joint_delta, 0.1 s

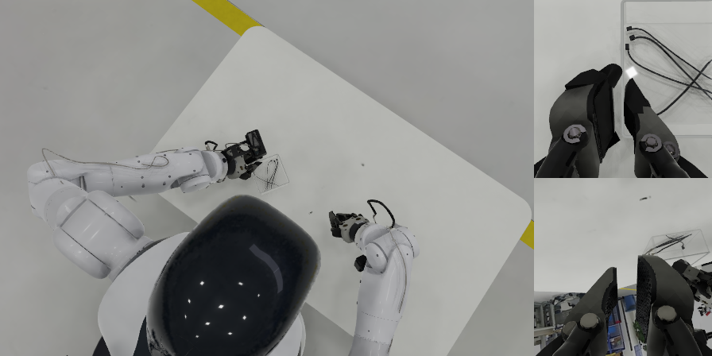R joints -74 -67 67 -98 131 37 -74, 353 -80 94, 7 54 -84, -89 41 20, 12. L joints 89 -44 -51 -102 55 6 -21, 355 190 42, 59 -36 -72, -51 -86 0, 1. Camera 120 -34 1454, 15 12 -98, 61 -79 0

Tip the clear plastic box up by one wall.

R500500500500500500500499 L500500500500500500500499
